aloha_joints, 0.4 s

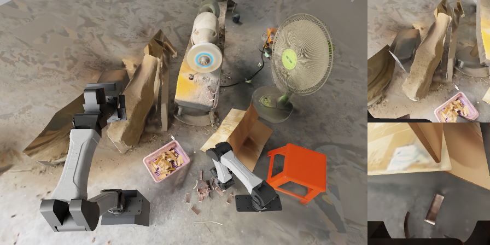R joints 31 198 67 61 37 52, 213 -264 59, 54 -38 -75, -49 -87 8, 43. L joints 0 71 71 -42 -1 -1, 332 306 700, 74 1 -68, 1 -100 0, 73. Camera -102 47 1402, 49 -3 -87, -3 -100 2
[-0.004, 1.245, 1.231, -0.729, -0.019, -0.009, 0.99, 0.539, 3.456, 1.162, 1.070, 0.650, 0.909, 0.57]

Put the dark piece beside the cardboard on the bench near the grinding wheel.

[-0.004, 1.245, 1.231, -0.729, -0.019, -0.009, 0.99, 0.457, 3.553, 1.299, 1.067, 0.645, 0.909, 0.57]
